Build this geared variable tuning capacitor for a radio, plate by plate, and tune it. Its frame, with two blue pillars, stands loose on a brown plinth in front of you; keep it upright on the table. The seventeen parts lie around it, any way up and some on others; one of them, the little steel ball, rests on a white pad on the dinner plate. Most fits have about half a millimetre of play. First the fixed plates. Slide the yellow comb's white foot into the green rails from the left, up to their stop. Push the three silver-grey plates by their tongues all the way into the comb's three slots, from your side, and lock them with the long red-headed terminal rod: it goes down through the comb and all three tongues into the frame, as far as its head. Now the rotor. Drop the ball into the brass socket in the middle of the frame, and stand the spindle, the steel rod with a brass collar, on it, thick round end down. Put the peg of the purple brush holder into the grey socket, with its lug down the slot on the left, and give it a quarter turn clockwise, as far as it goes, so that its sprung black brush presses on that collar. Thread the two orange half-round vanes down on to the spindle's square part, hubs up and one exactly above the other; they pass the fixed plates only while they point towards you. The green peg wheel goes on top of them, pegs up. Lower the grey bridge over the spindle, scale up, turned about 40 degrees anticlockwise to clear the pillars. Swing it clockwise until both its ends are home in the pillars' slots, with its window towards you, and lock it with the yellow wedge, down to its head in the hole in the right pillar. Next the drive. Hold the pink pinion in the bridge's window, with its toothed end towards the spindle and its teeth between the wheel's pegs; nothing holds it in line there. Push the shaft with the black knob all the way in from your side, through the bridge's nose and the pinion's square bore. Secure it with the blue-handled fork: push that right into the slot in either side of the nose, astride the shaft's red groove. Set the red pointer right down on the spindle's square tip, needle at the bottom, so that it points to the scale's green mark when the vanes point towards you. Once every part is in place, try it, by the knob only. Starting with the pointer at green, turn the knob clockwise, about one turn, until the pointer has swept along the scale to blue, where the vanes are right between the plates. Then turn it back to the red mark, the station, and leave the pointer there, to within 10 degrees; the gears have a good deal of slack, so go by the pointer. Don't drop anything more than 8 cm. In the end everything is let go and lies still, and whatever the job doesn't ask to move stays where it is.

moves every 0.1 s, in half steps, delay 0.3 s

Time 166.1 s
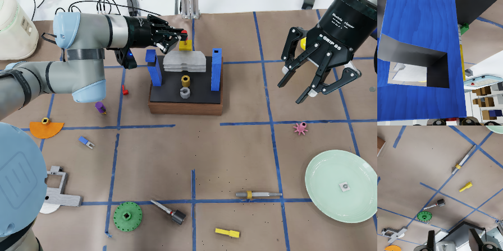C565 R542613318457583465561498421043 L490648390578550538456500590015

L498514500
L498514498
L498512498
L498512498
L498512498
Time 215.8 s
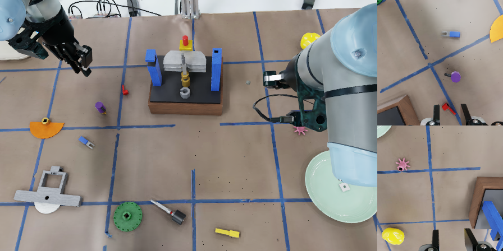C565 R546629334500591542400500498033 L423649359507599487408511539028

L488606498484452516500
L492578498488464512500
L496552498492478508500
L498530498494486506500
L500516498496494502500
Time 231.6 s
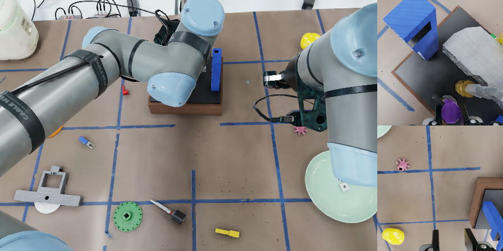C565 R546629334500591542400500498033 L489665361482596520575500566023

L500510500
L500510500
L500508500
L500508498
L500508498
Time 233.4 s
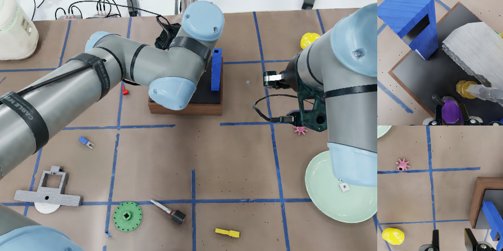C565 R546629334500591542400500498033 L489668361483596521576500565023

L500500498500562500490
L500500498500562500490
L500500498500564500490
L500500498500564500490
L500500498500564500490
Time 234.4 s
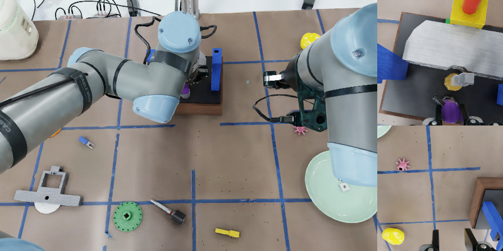C565 R546629334500591542400500498033 L489668361497596528599500510023

L500500498500564500490
L500500498500564500490
L500500498500564500490
L500500498500564500490
L500500498500564500490
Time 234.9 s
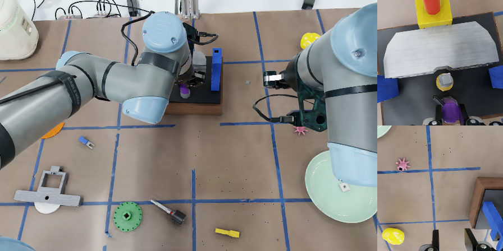C565 R546629334500591542400500498033 L489668361506596527597500477023

L500500498500562500490
L500500498500562500490
L500500498500562500490
L500500498500564500490
L500500498500564500490
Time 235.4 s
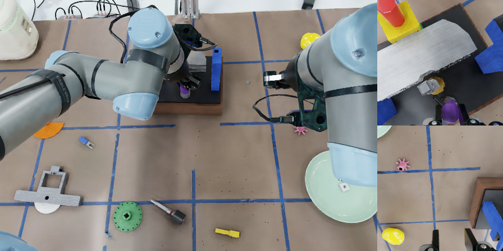C565 R546629334500591542400500498033 L489668361515596524584500446023

L500500498500564500490
L500500498500548500490
L500500498500532500490
L500500498500518500490
L500500498500510500490
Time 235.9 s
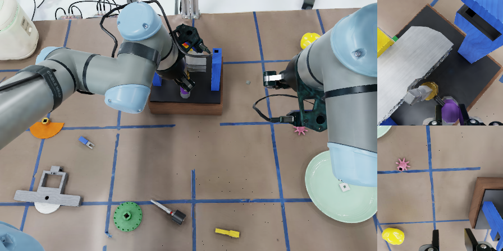C565 R546629334500591542400500498033 L489668361522596518563500422023

L500500500
hold
hold
hold
hold
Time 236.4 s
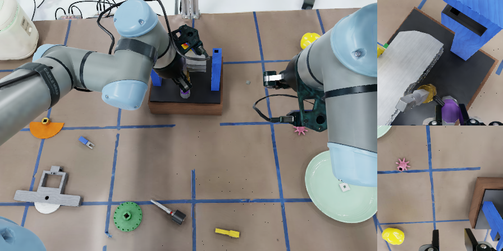C565 R546629334500591542400500498033 L489668361523596515554500416023

hold
L500500500500498500514
L500500500500498500509
L500500500500498500509
L500500500500498500509
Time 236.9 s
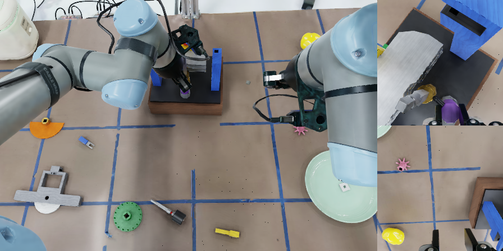C565 R546629334500591542400500498033 L489668361524596515553500415023

L498494498500500500506
L498488498
L492470494
L488452492
L482430490
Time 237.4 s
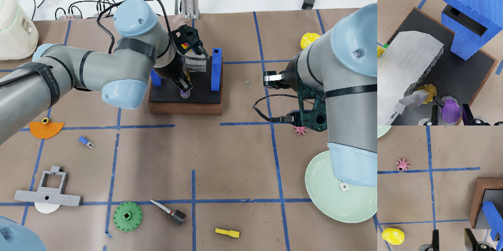C565 R546629334500591542400500498033 L489668361524596515554500416032

L480414488
L472402485500498500500
L466396483502496500500
L442394481502484500500
L420394480502474498500
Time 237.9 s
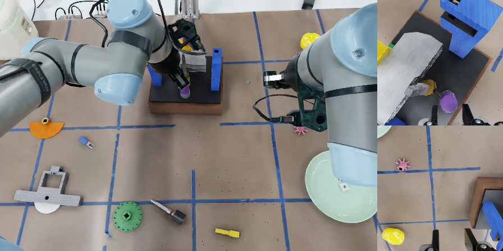C565 R546629334500591542400500498033 L487661360523596515554500416032

L398398478504462498500
L381406474502454498500
L392422478502458498500
L408438480502464498500
L438458485502474500500
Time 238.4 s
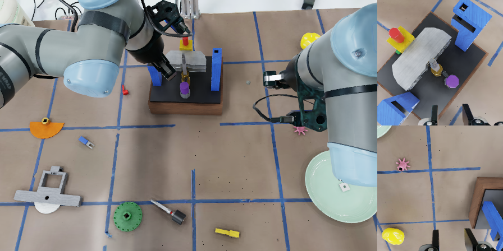C565 R546629334500591542400500498033 L478646357522596518562500421032

L460474491502484500500
L478486494500492500500
L488492496
L494496496
L496498498
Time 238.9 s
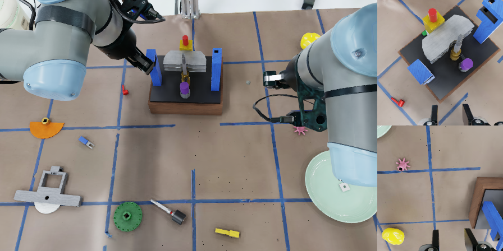C565 R546629334500591542400500498033 L466637355520595523574501433032

L498498498
hold
hold
hold
L478514506502496500500
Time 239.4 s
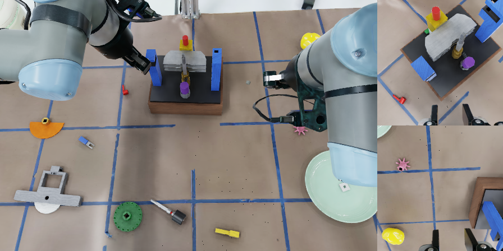C565 R546629334500591542400500498033 L464637354519596522575500434032

L416550522502484500500
L327602538502468498500
L229656536504448498500
L261638527502456498500
L318606514502466498500
L278626491502458498500
L221656458502444498500
L259634457502452498500
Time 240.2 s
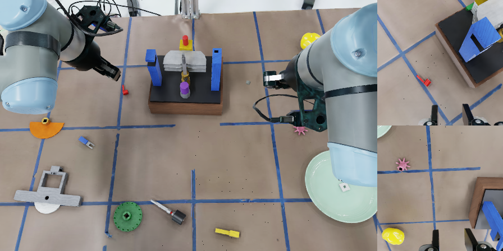C565 R546629334500591542400500498033 L439651359516595527585501447032

L317602460502464498500
L303610432502458498500
L286618402504452498500
L320600414502458498500
L328596402504458500500
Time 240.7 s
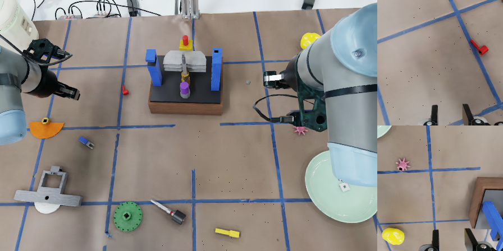C565 R546629334500591542400500498033 L405670355510595531595500468032

L368574415502466500500
L409552438502476500500
L445532459500484500500
L472518477500492500500
L486510488
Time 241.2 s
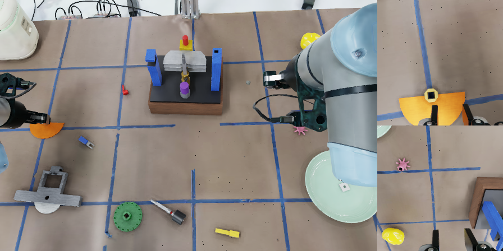C565 R546629334500591542400500498033 L379684342504594534599500488032

L494506494
L496504498
hold
hold
hold
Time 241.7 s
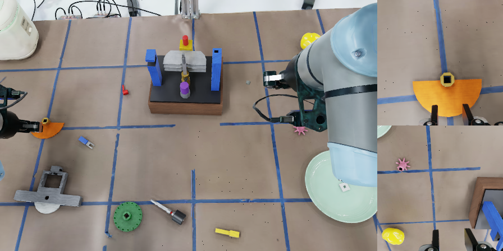C565 R546629334500591542400500498033 L373687338502594534600500493032

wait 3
L502504512500500500505
L502508522500500500505
L503510532500500500505
L503508528500500500505
L503510528
L503510526
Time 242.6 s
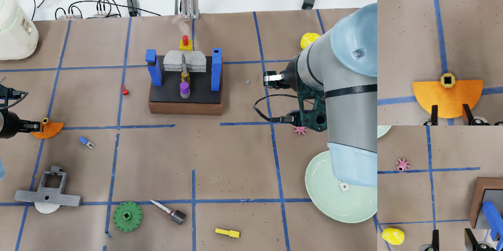C565 R546629334500591542400500498033 L373688339502594534600500493034

L503512526
L501512526
L501512526
L501510524
L500508518
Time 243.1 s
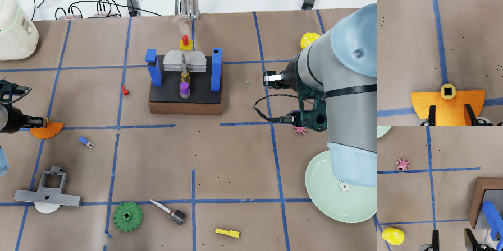C565 R546629334500591542400500498033 L374690343503594534600500493037

L500508514
L500510512
L500512510
L500512508
L500512508
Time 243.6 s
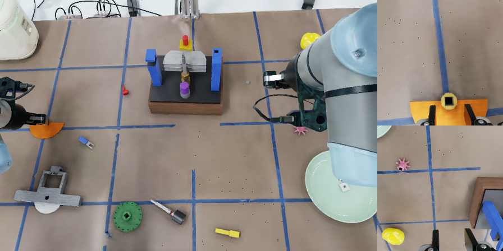C565 R546629334500591542400500498033 L374691346503594534600500493037

L500512506
L500510506
L500510506
L500508506
L500508506
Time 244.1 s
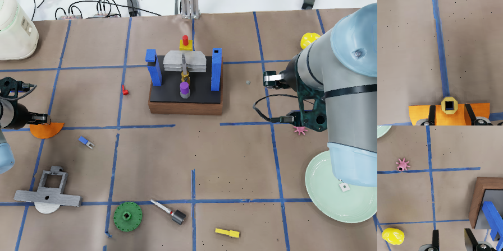C565 R546629334500591542400500498033 L374693347503594534600500493037

L500508504
L500506504
L500506504
L500506504
L500506504
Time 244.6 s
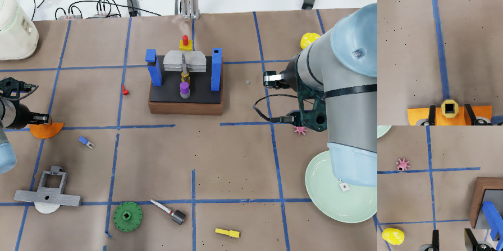C565 R546629334500591542400500498033 L374694348503594534600500493037

L500508504
L500508504
L500508504
L500506502
hold
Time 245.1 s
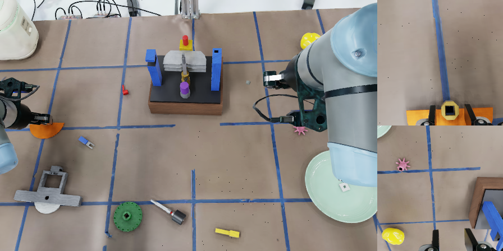C565 R546629334500591542400500498033 L374696349503594534600500493037

hold
hold
hold
L500500502500498500473
L500500500500500500473
L500498500500500500473
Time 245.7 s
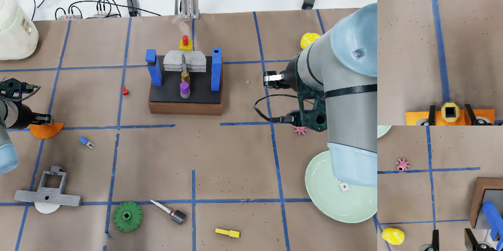C565 R546629334500591542400500498033 L374696349502594534600500493037

hold
L500498500500500500484
L500498500500500500488
L500488500500500500489
L500478500500500500489
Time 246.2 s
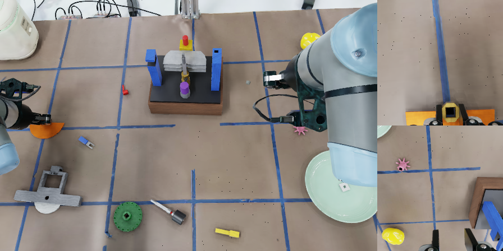C565 R546629334500591542400500498033 L374697349502594534600500494022

L506448500
L514424500
L548406495500498500490
L580396492
L612394488500496500490
L634394485500494500490
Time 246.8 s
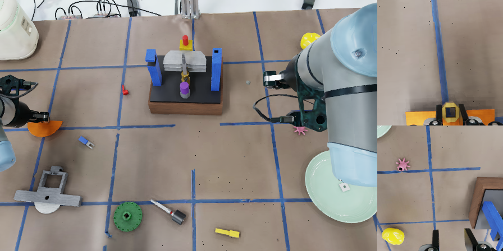C565 R546629334500591542400500498033 L375691349503594534600500494022

L648396483500494500490
L618422486
L622422483500494500490
L624420485
L638412483502494500490
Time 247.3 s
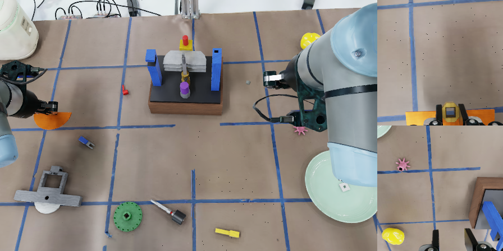C565 R546629334500591542400500498033 L391676347502594534600500496022

L650404483502494500490
L656400483502494500490
L620422485
L620422485500494500490
L620422485
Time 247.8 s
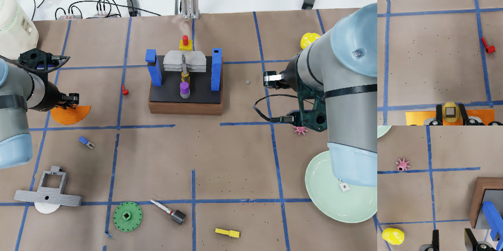C565 R546629334500591542400500498033 L411663345501594534600500498022

L608430488
L594440490
L564458493
L540474495
L522486498
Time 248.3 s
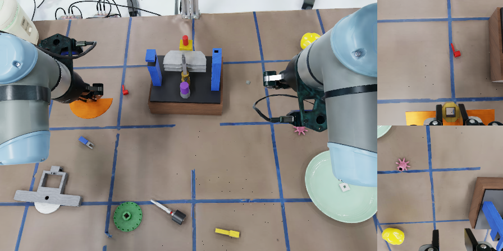C565 R546629334500591542400500498033 L430651343500594534600500501022

L510492498
L504496500
hold
hold
hold
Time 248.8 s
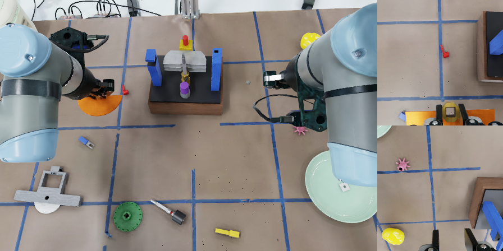C565 R546629334500591542400500498033 L436647342500594534600500501022

hold
L510498510
L543490531
L591480562
L650474591
L706470608
L748472609
L704482582
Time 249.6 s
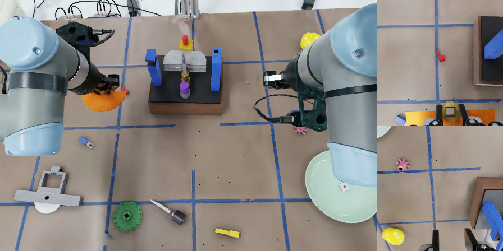C565 R546629334500591542400500498033 L441645346500594534600500501022

L711488568
L697494550
L667498535
L620502521
L574504510
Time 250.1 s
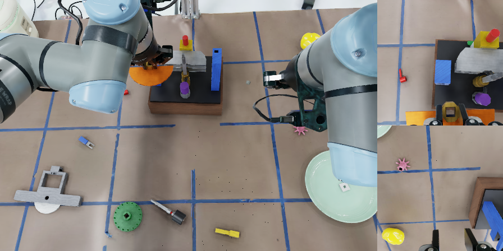C565 R546629334500591542400500498033 L472641360500594534600500501022

L540504505
L520504502
L508504502
hold
L494502500
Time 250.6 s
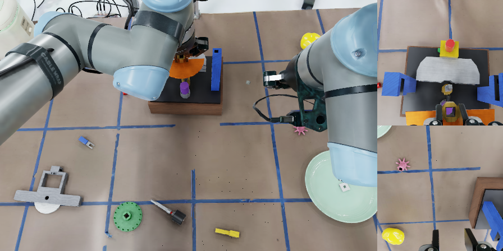C565 R546629334500591542400500498033 L489641364500594534600500501022

L492500500
L492500498
L494500498
L496498498
L498496500
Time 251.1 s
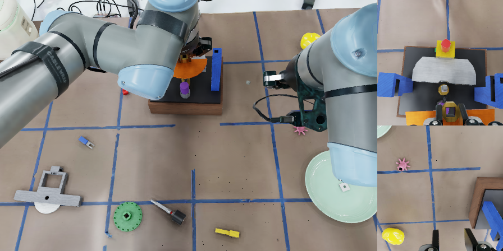C565 R546629334500591542400500498033 L491641364500594534600500501022

hold
hold
hold
hold
hold
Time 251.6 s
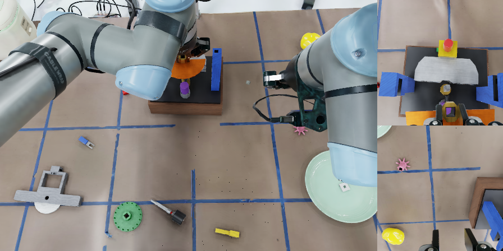C565 R546629334500591542400500498033 L490641364500594534600500501022

L502500506
L500502512500498500490
L500504520
L499508524
L498506522
L499506524498496502490
L499508526
L498506520
L496508522
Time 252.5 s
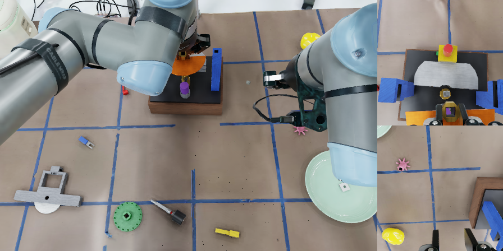C565 R546629334500591542400500498033 L490641366500594534600500502022

L497508524
L496514520
L498522514
L498528508
L500532506
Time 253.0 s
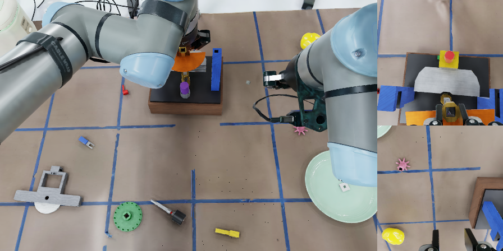C565 R546629334500591542400500498033 L490642370499594534600500503022

L498536502
L498538500
L498538498
L498538498
L498540498
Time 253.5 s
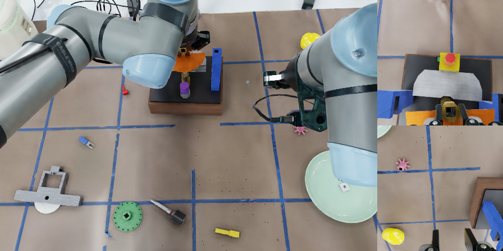C565 R546629334500591542400500498033 L490645371499594534600500503022

L498540498
L498540498
L498540498
L498534498498506500490
L500530498498512500490
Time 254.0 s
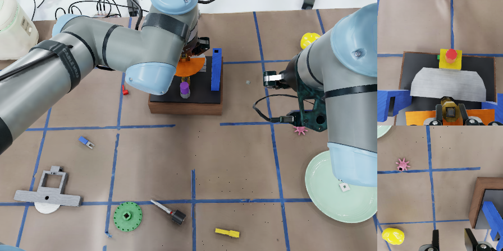C565 R546629334500591542400500498033 L490650371499594534600500503022

L500526498498516500490
L500526498498520500490
L498528498500516500490
L498530498500510500490
L498528498
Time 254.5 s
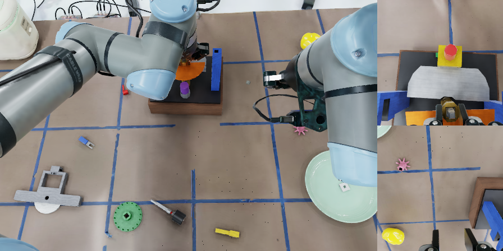C565 R546629334500591542400500498033 L490654371500594534600500499022

L498528498
L498526498
L498526500
L498522500
L498522500
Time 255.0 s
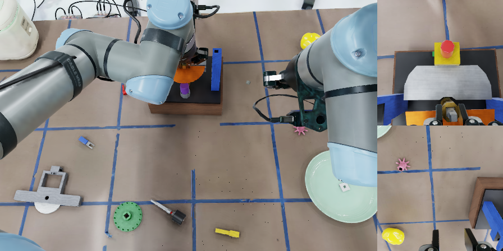C565 R546629334500591542400500498033 L490657371502594534600500494022

L500520498
L498522498
L498524498
L498522498
L498522498
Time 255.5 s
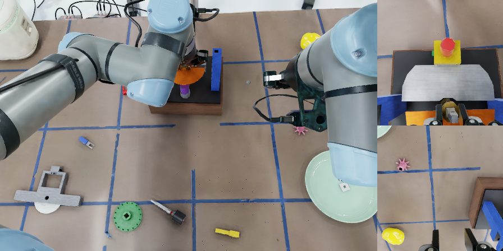C565 R546629334500591542400500498033 L490659371502594534600500494022

L498520498
L498516498
L498516498
L498514498
L498514498
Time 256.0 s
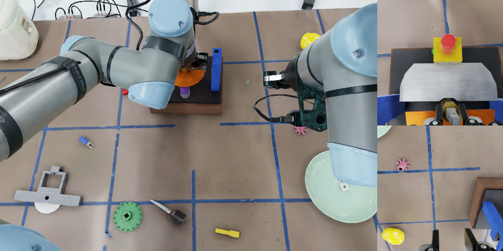C565 R546629334500591542400500498033 L490661371502594534600500494022

L500514498
L500514500
L500514500
L500514498
L498514498
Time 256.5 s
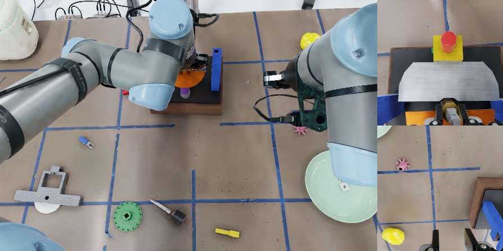C565 R546629334500591542400500498033 L490663371502594534600500494022

L498514498
L498514498
L498512498
L498510498
L500508498
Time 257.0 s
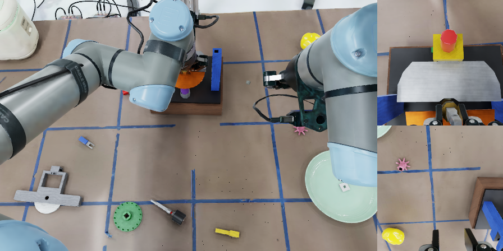C565 R546629334500591542400500498033 L490664371502594534600500494022

L500508500
L500506500
L500504500
hold
hold
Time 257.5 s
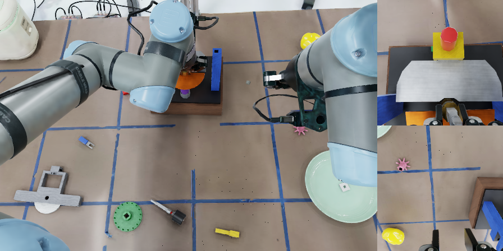C565 R546629334500591542400500498033 L489665371502594534600500494022

hold
L500500500500500500514
L500500500500500500509
L500500500500500500509
L500500500500500500509
L500500500500500500506
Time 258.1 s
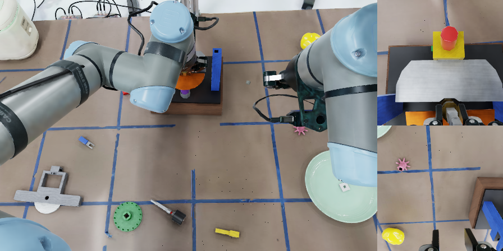C565 R546629334500591542400500498033 L489665371502594534600500494022

hold
hold
hold
hold
hold
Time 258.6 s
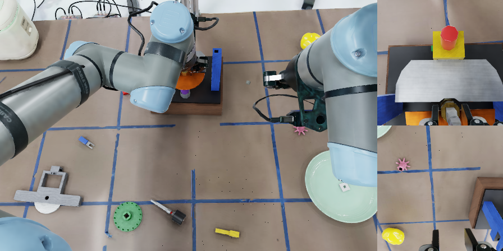C565 R546629334500591542400500498033 L489665371502594533600500494031

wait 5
L500492498
L500486496
L498468488
L498452482
L495432474
L493418466498500500500
L473408455488494500500
L453404445478490498500
L427402436468484499500
